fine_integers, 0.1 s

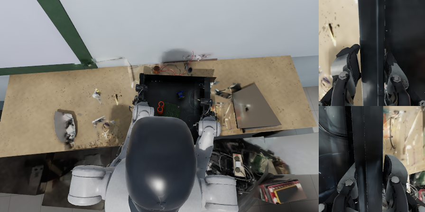R 413 -298 155, 56 -20 -81, -2 -97 23, 35. L 476 132 154, 58 19 -79, 3 -98 -21, 37. Camera 66 -2 1252, 33 1 -94, 7 -100 1
41322,-29780,15520,27876,777,8528,3465,47620,13177,15402,-27822,527,-9041,3668

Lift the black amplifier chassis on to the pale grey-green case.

41032,-32505,16124,27513,16,8581,2360,49732,10946,16259,-27796,1095,-9451,2563
